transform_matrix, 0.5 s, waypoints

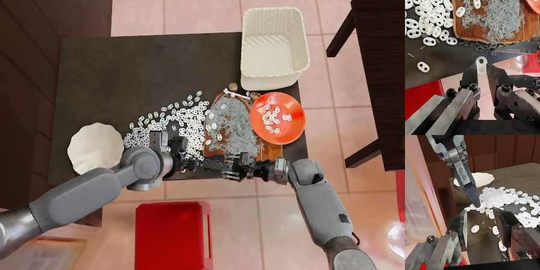R 574 -182 116, 21 95 -22, 98 -22 0, 36. L 577 -153 119, 22 -48 -85, -19 -87 44, 14. Camera 322 -158 1187, 31 -1 -95, -4 -100 0
right matrix: 0.050 0.976 0.212 0.574 0.217 -0.218 0.952 -0.182 0.975 -0.001 -0.222 0.116; gripper: 0.036
left matrix: 0.956 -0.195 0.217 0.577 -0.069 -0.875 -0.480 -0.153 0.284 0.444 -0.850 0.119; gripper: 0.014

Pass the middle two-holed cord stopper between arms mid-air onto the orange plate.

right matrix: 0.062 0.976 0.210 0.578 0.216 -0.218 0.952 -0.159 0.974 -0.013 -0.224 0.107
left matrix: 0.956 -0.195 0.218 0.577 -0.070 -0.875 -0.478 -0.153 0.284 0.442 -0.851 0.119; gripper: 0.009
